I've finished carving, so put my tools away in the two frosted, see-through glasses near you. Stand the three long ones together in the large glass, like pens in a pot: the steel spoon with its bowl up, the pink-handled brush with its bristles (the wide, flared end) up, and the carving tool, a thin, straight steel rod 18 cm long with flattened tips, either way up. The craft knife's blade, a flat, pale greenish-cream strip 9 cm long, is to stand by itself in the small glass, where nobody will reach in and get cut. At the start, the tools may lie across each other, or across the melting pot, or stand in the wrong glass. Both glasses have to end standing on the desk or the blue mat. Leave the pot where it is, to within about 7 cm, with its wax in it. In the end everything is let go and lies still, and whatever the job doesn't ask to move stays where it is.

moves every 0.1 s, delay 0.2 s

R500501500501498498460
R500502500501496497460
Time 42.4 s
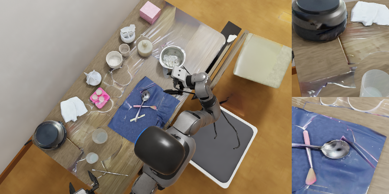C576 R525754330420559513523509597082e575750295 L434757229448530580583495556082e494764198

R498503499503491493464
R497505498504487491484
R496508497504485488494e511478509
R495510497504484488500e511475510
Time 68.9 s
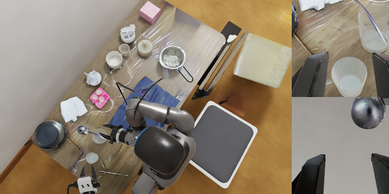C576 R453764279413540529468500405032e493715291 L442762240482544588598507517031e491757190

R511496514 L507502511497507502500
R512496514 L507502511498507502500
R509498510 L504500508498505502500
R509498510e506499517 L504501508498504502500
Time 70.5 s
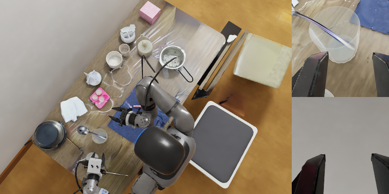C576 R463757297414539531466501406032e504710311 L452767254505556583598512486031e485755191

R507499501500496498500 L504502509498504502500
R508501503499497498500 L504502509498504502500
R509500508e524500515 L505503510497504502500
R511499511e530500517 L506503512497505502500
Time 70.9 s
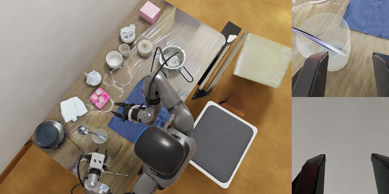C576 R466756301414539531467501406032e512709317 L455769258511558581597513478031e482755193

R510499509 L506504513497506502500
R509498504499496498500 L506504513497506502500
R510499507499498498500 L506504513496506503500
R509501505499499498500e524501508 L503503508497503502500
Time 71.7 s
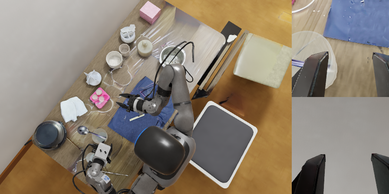C576 R472754311414540533465502406032e529707324 L460772266520564574592513464031e477754197

R510501508498498497500e531499501 L506505512497505502500
R510501509498498497500e533502500 L505505512497505502500
R506501504498498498500 L503503510498504502500
R504499501498497499500 L503503510498504501500
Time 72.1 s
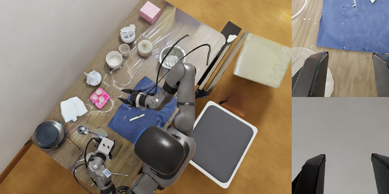C576 R474752316414540532466502406032e538706325 L463774270525567570589513456031e473754200

R506501505498498499500 L504503511498504502500
R508500511 L505503512498505502500
R509501511 L505504512497506502500
R509501511 L505504513497506502500
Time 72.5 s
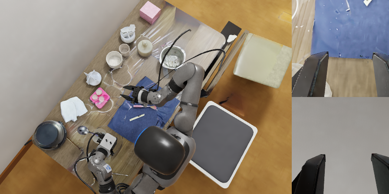C576 R476750319413540531467502405032e546705324 L466775273528569566586513450031e471754204

R509502510498499498500 L505504513497506502500
R506503506 L503502509498504501500
R506502507 L502502509498504502500
R506502509 L503502510498504502500
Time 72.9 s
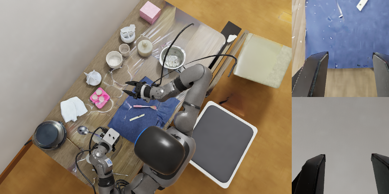C576 R479749324413539530468502405032e553705322 L469777277532572561582511443031e468754209

R508500512 L504502513498505502500
R508501511 L504502512498506502500
R508501511 L504503512498506502500
R507500511 L504502512498506503500
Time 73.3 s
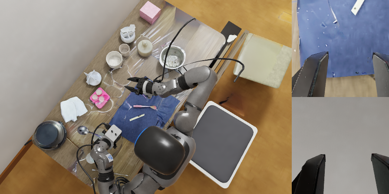C576 R481749328413540530468502405032e558705320 L471779280536575556578510438031e467754213

R504500508 L502500510499505502500
R504500508 L501500509499504503500
R505500509 L502501510499505502500
R506498512 L503501512499506503500
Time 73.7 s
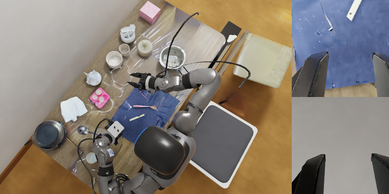C576 R484748333414541530468502405032e562705318 L473781283539577551573508432031e465754217

R506498513 L503501512498507503500
R505498513 L503501511498507503500
R506498514 L503501512499507502500
R504498509 L501500509500504502500
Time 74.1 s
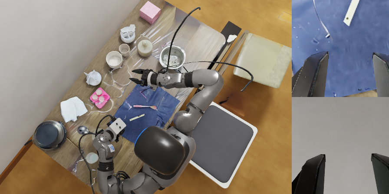C576 R486748337414541529468502405032e564706316 L475782285541579545568507427031e464753221

R504498510 L500499509499504502500
R503499511 L501499509499506503500
R504498514e497495501 L502499511499507503500
R505498514 L502500510499507503500
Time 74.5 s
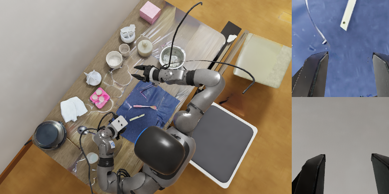C576 R488747342414541529469502405032e565706316 L477784287543581540563505422031e464753225

R503497513 L501500510499506503500
R499490512500499504500 L501499509499506503500
R501496508 L499498508500504502500e495491509
R501498508 L499497507500504502500e495490508
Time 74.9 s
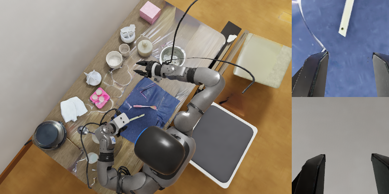C576 R490748347414542529469501405032e565705316 L478786289545583534556503417031e464752229

R501499508 L501497507500505501500
R502500509 L501498507500505501500
R503501508 L501497507500505501500
R503501507 L500496507500504501500
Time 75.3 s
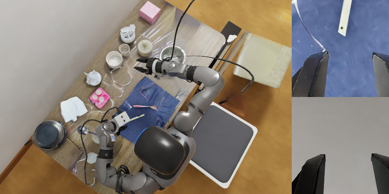C576 R491747350413541529469501405032e564705316 L479787290545584529552501415031e463750232

R502501506 L500495507501504501500
R502502505 L500496507501503502500
R501502505 L500495507501503502500
R501501505 L499495507501503502500e496490507
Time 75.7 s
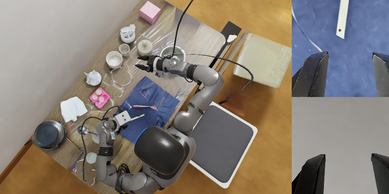C576 R492747352413541529469501405032e564705317 L479788290546585525548500412031e463749234

R501501504 L498495507501503501500e496490507
R501501504 L500496506
R500501502 L500495506
R500501503 L500493507502502501500
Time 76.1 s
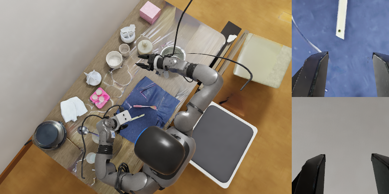C576 R492747354413541529469501405032e563705317 L479789291546586522545498411031e462748235

R500502503 L499493507502502501500
R501502503 L499494507502502501500
R501502503 L500496505501502501500
R501501504 L500498503
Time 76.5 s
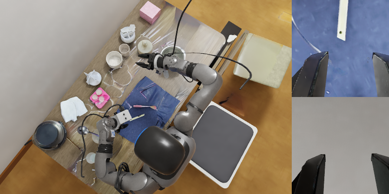C576 R492747355413541529469501405032e562705317 L480789292546586522544499410031e462747236

R501502504 L499498502500502501500
R500502504 L499499502500503501500e497492504
R500502504 L499499503e497492505
R500501503 L501499502
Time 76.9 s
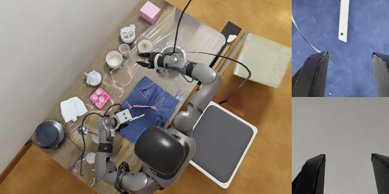C576 R493747356413541528469501405032e562705318 L480788292546586520542499409031e462747237

R501501502
L500499501
L499498501
L499498501
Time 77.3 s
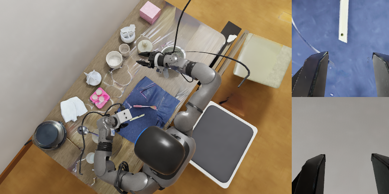C576 R493748357413541528469501405032e561705318 L480789292547586519540499409031e461745238

L499499501
hold
hold
hold
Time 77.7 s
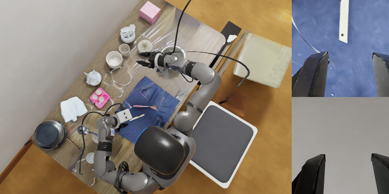C576 R493748357414541528469500405032e561705318 L480788292547586520540499409031e461745238

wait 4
L503509502499501500500
L506519504
L506526505
L506527504
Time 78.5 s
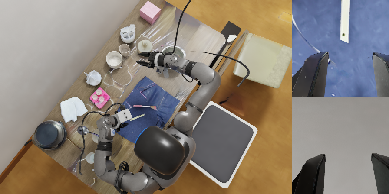C576 R493748357413541528469500405032e561705318 L480789293547586519540499408031e462746238

L505523503
L505519502
L503512500
L502511500
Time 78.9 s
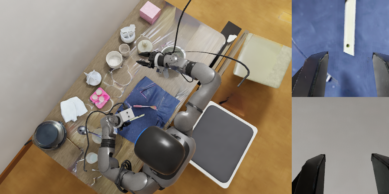C576 R493748357413541528469500405032e561705318 L483797295547586519540499408031e465749241

L504510500
L504512500
L504511499
L504511500
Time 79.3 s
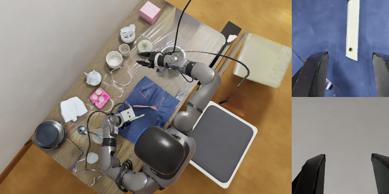C576 R493748357413541528469500405032e561705318 L483800296546586519540499409031e466750242

L505510499
L505509499
L503506499
L502505498
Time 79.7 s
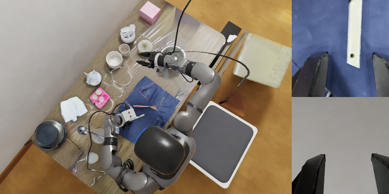C576 R493748357413541528469500405032e561705318 L484803296546586520540499409031e467751243

L502505497
L502505497
L502505497
L502505497
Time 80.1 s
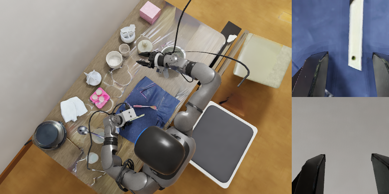C576 R493748357413541528469500405032e561705318 L484803297547586520540500408031e468751243

L502505497
L502505497
L501505497
L502504497
L501505497
L502505497
L501505497
L502503497499500500469
L502502497499500500469
L500500500500500500483
L500500500500500500493
L500500500500500500493
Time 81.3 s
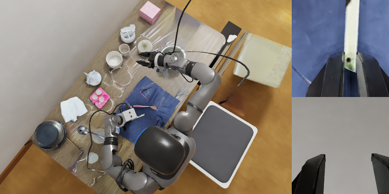C576 R493748357413541528469500405032e561705318 L485803296547586519539499408008e468751243

L500500499500500500493
L500496499
L500491500
L498482498500502503493
